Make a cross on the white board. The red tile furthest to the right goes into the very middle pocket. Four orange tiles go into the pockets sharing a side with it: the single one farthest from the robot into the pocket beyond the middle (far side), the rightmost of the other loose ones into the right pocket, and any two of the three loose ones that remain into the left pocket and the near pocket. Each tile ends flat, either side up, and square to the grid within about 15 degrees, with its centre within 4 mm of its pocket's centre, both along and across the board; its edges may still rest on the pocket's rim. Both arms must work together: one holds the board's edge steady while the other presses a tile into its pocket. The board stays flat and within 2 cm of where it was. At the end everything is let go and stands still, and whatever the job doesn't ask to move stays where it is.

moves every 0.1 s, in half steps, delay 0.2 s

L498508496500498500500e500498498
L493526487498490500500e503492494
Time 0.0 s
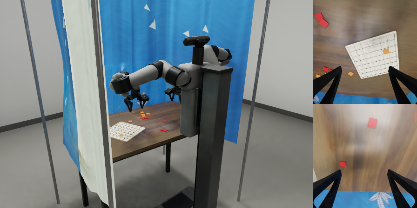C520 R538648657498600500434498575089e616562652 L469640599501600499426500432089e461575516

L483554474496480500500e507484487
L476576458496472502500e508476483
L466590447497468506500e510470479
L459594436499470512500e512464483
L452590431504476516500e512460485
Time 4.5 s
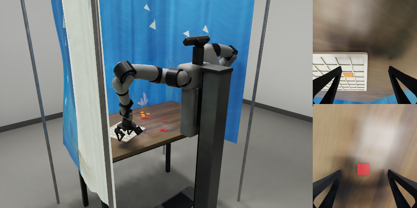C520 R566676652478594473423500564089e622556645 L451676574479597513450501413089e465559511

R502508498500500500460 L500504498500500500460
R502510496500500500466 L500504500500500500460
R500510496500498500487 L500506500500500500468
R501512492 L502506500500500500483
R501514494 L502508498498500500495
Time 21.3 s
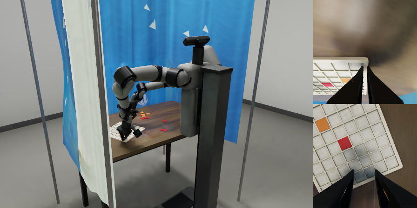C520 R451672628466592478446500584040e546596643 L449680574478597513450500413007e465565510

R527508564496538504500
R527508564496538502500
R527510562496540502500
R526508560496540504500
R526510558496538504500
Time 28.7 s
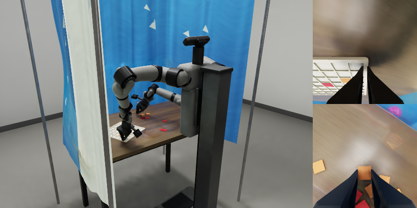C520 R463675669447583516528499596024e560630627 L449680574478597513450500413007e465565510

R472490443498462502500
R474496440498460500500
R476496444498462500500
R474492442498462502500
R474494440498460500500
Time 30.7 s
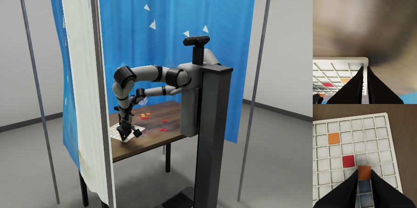C520 R440676615468583455419500558024e542608634 L449680574478597513450500413007e465565510

R489494475498488500500
R490494479498490500500
R493492487498492502500
R495494490
R497500494
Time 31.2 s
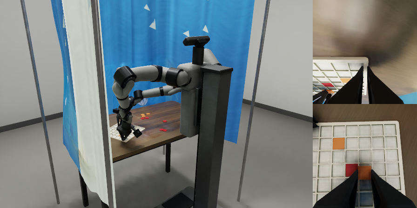C520 R439677611472583452414501552024e539606631 L449680574478597513450500413007e465565510

R498504496
R495504494
R495500492
R497496492
R497492492
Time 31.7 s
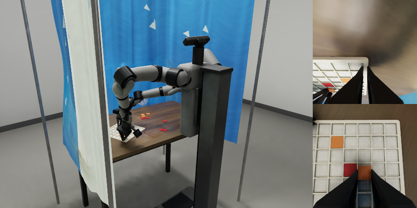C520 R439679611472583452414500551024e538606631 L449680574478597513450500413007e465565510

R497492492
R497494494
R497494494
R500496496
R498496496
R500498496
hold
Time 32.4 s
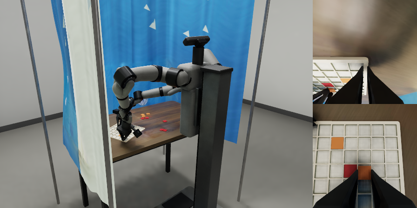C520 R438678610472583452414500550024e538606631 L449680574478597513450500413007e465565510

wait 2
R500498498
R500502498
R500504498
R500504498
R500506502
R498504502502502500514
R498502502502502500514
R498500502502500500510
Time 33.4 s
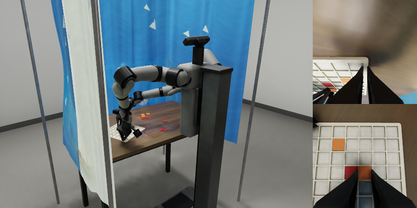C520 R439679610472583451413500550026e538606630 L449680574478597513450500413007e465565510

R498502504
hold
hold
hold
R500492502
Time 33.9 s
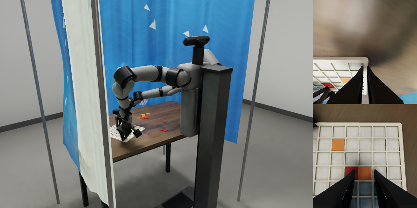C520 R439679609473583451413501550037e537606630 L449680574478597513450500413007e465565510

R500484502
R500486500511500493464
R504496504524500483464
R502500500528498481479
R493490495529498485500
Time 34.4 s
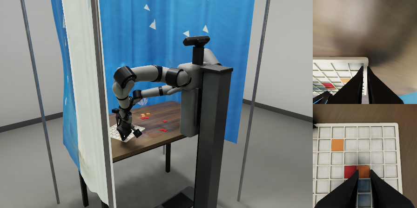C520 R439678611477588459414501552002e536604630 L449680574478597513450500413007e465565510

R497492494517498492500
R499496494
hold
R504502504
R504502504
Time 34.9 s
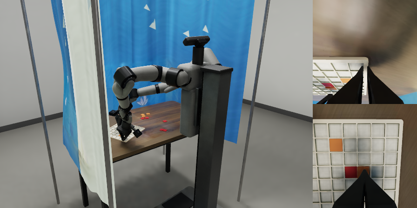C520 R438677609482594470414500551000e531600626 L449680574478597513450500413007e465565510

R504502504
hold
R504504502
R508508501
R510512503
R510512503
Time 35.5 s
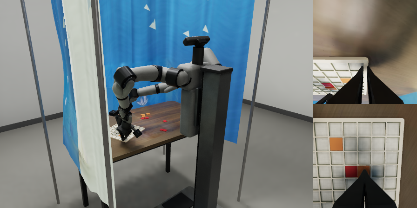C520 R438677609483594470414500550000e531600626 L449680574478597513450500413007e465565510

R508512501
R508514499
R506510497
R502508496
R500506496
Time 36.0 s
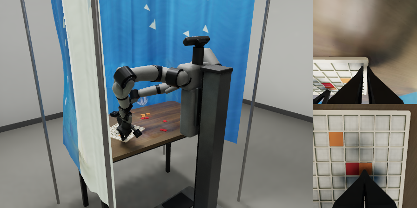C520 R440679611484594471413500550000e532601627 L449680574478597513450500413007e465565510

R500508496
R500510496
R500500500
R500500500
hold
hold
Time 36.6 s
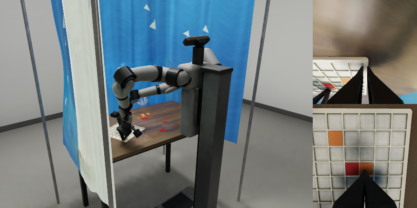C520 R440679611483594471413500550000e532601627 L449680574478597513450500413007e465565510

R494500501
R490502503
R492504505
R492502501
R490502503
R492502503
R498506500
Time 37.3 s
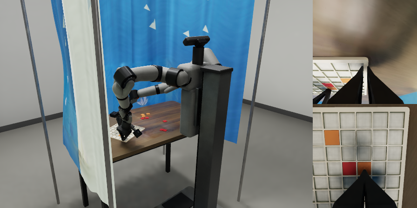C520 R438680612483594471414500550000e531600625 L449680574478597513450500413007e465565510

R500510498
R500510498
R502508498
R504508498
R502506498
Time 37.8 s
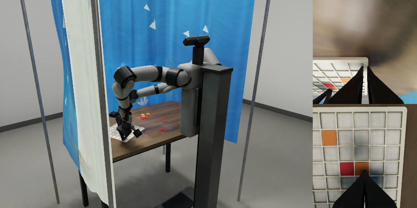C520 R438680612483594471413500550000e531599625 L449680574478597513450500413007e465565510

R500506496
R499504494
R502508498
R504508500
R516496516500506500540
R523480532500512500540
R536484559502518498531
R540488574502522500510
R544492574502524500500
R531498547502514498500
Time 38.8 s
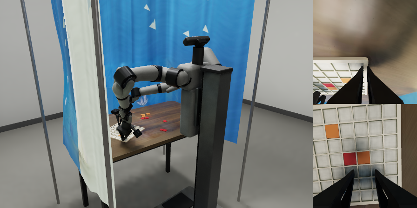C520 R443676619479594471419500559039e537601632 L449680574478597513450500413007e465565510

R529498545502514500500
R534494553500520500500
R541494566502522500500
R532502553502516498500
R527498547500516500500
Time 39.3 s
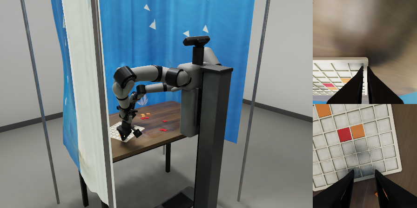C520 R450675630476594475428500569039e546603640 L449680574478597513450500413007e465565510

R530492551500520502500
R539494564500524502500
R533506549500516498500
R533508543500514498500
R535500547498518500500
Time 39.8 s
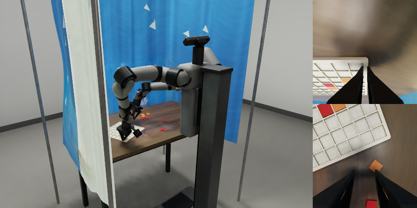C520 R459675645473594481441500581039e555604646 L449680574478597513450500413007e465565510

R541498564500524502500
R533506549502518498500
R532508539500516498500e524496514
R531500547498518500500
R543502566500522500500
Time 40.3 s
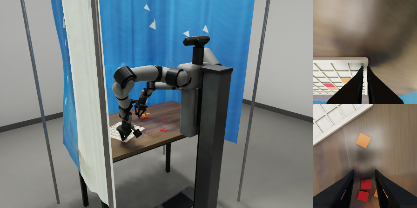C520 R466675655470594484453500588039e563605649 L449680574478597513450500413007e465565510

R532502553502516500500
R530508537500514500500
R535510543498520500500
R540506554498522500500
R533506547500516498500
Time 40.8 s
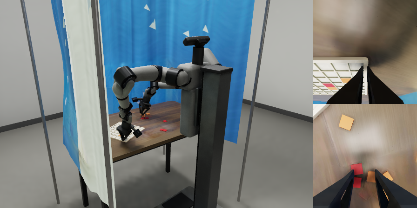C520 R473675667467594489467500595039e568606651 L449680574478597513450500413007e465565510

R523510528500512498500
R519512524500510500500
R519512524500510500500
R518512522500510500500
R516512520498508500500
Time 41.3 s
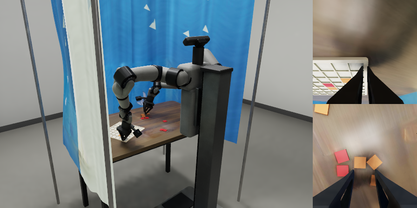C520 R479676676467594493477499597039e572607652 L449680574478597513450500413007e465565510

R512510515498506500500
R511508513
R507506511500504500500
R509504513
R509506511500506500500
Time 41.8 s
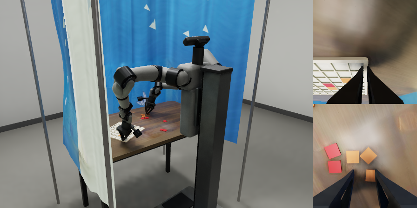C520 R482678680467594494482500598039e573608652 L449680574478597513450500413007e465565510

R507506511
R505504508
R504502504
hold
hold
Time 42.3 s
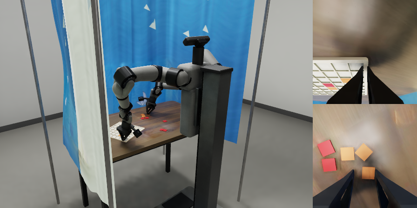C520 R483679682467594495485500599039e573609652 L449680574478597513450500413007e465565510

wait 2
R501502506500504500500
R503504508500506502500
R503506508498506502500
R502508504498506500500
R500506502
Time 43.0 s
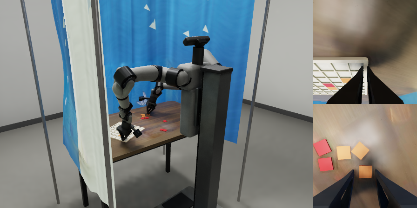C520 R484680683466594496488500599039e574609652 L449680574478597513450500413007e465565510

R500508502
R498508498
R496508498
R500500500
R500500500
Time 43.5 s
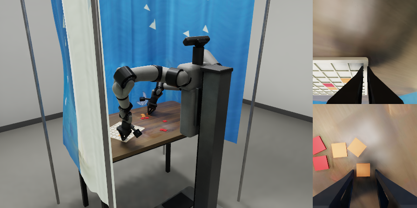C520 R485682685466594496490500599040e574610651 L449680574478597513450500413007e465565510

hold
R496500498
R498500498500500500479
R498500498500500500479
R500500498500500500490
R500500500500500500495
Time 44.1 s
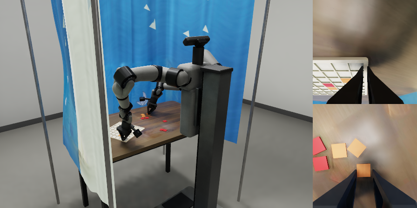C520 R485681685466594496490500599024e574610651 L449680574478597513450500413007e465565510

R500500500500500500495
R500500498500500500495
R500500500500500500505
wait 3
R500484500
R500468498
R490462481500494500500
R483466468500486500500
R472476447500478500500
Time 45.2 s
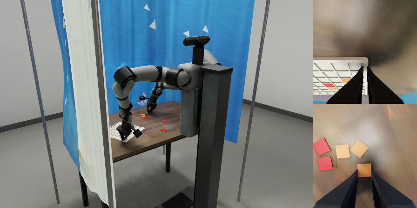C520 R484678684465594497490500599024e574609652 L449680574478597513450500413007e465565510

R467484437500476500500
R465484439500478500500
R461482440500476500500
R455480436500474502500
R457484438500474502500
